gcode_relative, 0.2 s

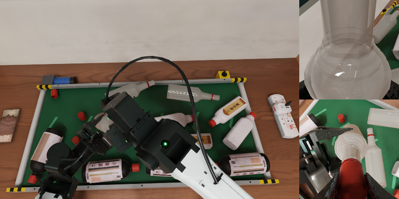R 279 58 318, 42 47 -77, 63 -77 -13, 28. L 328 114 218, 81 -58 -13, -52 -59 -61, 66. Camera 78 -37 843, 48 1 -88, -1 -100 -2

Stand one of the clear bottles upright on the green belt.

T1 G91 G1 X-1.2 Y-0.9 Z0.8 A5.1 B7.3 C-10.4 S0.0
T2 G91 G1 X-0.8 Y-0.3 Z-0.6 A0.0 B0.2 C-0.2 S25.3
